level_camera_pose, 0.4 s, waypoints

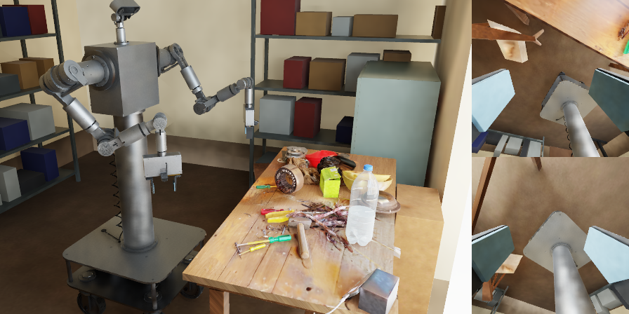R -302 736 1632, 0 100 -1, -96 0 -29, 82. L 67 674 2210, 0 100 -1, 7 -1 -100, 82. Base. Camera 879, 0 34 94, 100 0 0
R425684658500600499404500471082 L517668803500600499507499400082 B500500500

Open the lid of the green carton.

R424684658 B519497493
